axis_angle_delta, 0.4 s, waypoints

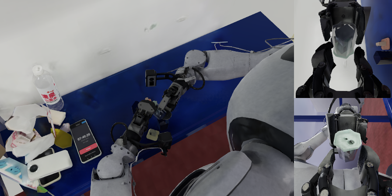R 319 54 153, -22 97 0, 0 0 -100, 51. L 355 71 153, 34 -94 0, 0 0 -100, 41. Camera 39 379 868, 41 -38 -83, -68 -73 0

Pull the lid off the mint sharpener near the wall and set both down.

right position: -0.5 0.0 -0.1; rotation: -0.46 0.64 -0.62 0.4; gripper: 0.0
left position: -0.1 0.0 0.1; rotation: -0.39 -0.06 0.92 0.2; gripper: 0.0
